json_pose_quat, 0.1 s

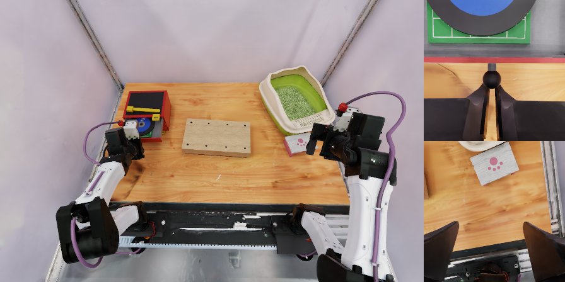R 210 -348 254, 69 -13 -71, -18 -98 0, 87. L 292 344 78, 74 0 -68, 4 -100 3, 7. Camera -115 11 854, 50 2 -86, 2 -100 -2
{"right": {"position": [0.210, -0.348, 0.254], "rotation": [0.036, 0.922, -0.082, 0.377], "gripper": 0.087}, "left": {"position": [0.292, 0.344, 0.078], "rotation": [0.008, 0.915, 0.023, 0.402], "gripper": 0.007}}

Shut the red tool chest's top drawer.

{"right": {"rotation": [0.036, 0.922, -0.082, 0.376]}, "left": {"position": [0.350, 0.348, 0.107], "rotation": [-0.008, 0.893, 0.020, 0.450]}}
